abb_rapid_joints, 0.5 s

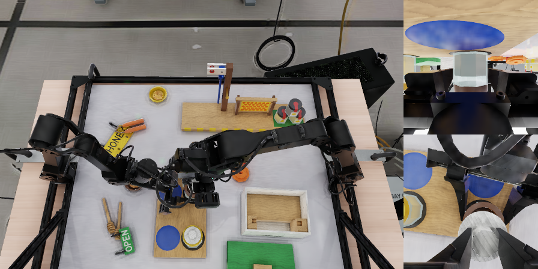R joints 8 119 109 -60 1 1, -64 18 149, -4 34 -94, 99 11 0, 20. L joints -7 110 30 57 0 0, -60 28 48, -13 -92 -38, 99 -14 1, 58. Camera -314 8 1000, 43 -1 -90, 0 -100 1
T_ROB_R: MoveAbsJ [8.0,119.2,109.5,-60.5,0.9,1.3], vmax, fine, tool0;
T_ROB_R: g_MoveTo 20.3;
T_ROB_L: MoveAbsJ [-7.3,110.4,30.2,57.0,0.0,0.1], vmax, fine, tool0;
T_ROB_L: g_MoveTo 58.4;

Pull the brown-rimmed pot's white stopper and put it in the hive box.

T_ROB_R: MoveAbsJ [19.0,99.3,84.7,-57.9,6.7,19.2], vmax, fine, tool0;
T_ROB_R: g_MoveTo 10.1;
T_ROB_L: g_MoveTo 48.5;
